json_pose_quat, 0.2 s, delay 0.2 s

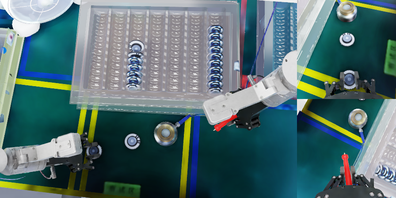R 306 -102 114, -22 36 -91, 86 52 0, 13. L 205 218 20, 25 -66 -71, -93 -36 0, 22. Camera 149 14 890, 23 9 -97, 12 -99 -6
{"right": {"position": [0.306, -0.102, 0.114], "rotation": [0.189, -0.480, -0.851, -0.104], "gripper": 0.013}, "left": {"position": [0.205, 0.218, 0.020], "rotation": [0.217, 0.762, -0.523, 0.315], "gripper": 0.022}}

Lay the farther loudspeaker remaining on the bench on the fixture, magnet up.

{"right": {"position": [0.306, -0.102, 0.113], "gripper": 0.000}, "left": {"position": [0.214, 0.194, 0.055], "rotation": [0.216, 0.763, -0.523, 0.314], "gripper": 0.001}}
